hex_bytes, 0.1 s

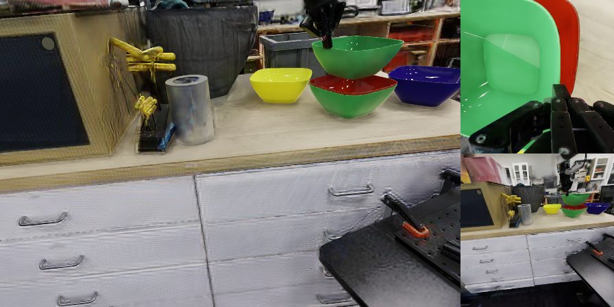R 245 116 784, 29 94 16, -85 33 -41, 2. Camera 320, -4 47 88, 100 7 0

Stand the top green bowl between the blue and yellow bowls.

800800800800800800FFF
